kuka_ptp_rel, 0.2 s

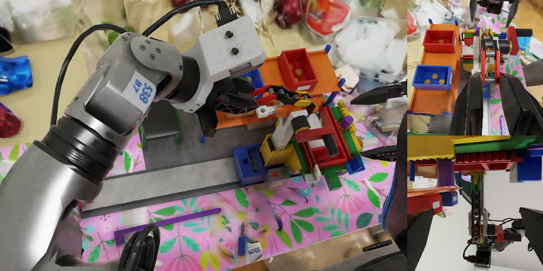R joints -57 -68 114 33 -83 59 -65, 241 -173 138, 24 90 -36, -97 26 0, 80. L joints -74 62 -46 -9 -52 38 -54, 270 13 244, -4 -81 -58, -100 5 1, 16. Camera 20 194 715, 40 -21 -89, -28 -95 10

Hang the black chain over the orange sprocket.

R: GRIP(80.6)
L: PTP_REL {A1 3.45, A2 0.25, A3 0.54, A4 1.39, A5 0.38, A6 -4.56, A7 -0.61}
L: GRIP(0.5)
